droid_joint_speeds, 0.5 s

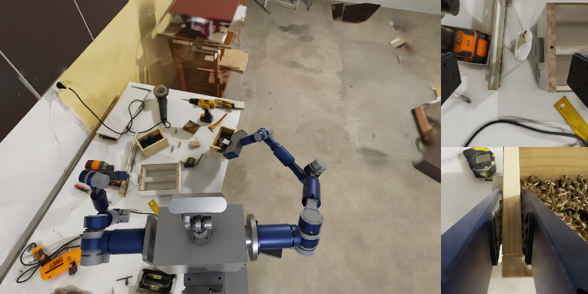R joints -30 68 33 -71 77 65 -31, 548 -89 161, 25 58 -78, 92 -40 -1, 11. L joints -110 -80 92 -147 -18 140 -18, 371 447 207, 42 -3 -91, 1 -100 4, 86. Camera -175 -45 1332, 54 -3 -84, -4 -100 1

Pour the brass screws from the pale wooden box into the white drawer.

[0.06, 0.03, 0.00, 0.01, 0.00, 0.08, 0.07, 1.00, -0.04, 0.06, -0.10, -0.02, -0.12, 0.02, -0.01, 0.00]
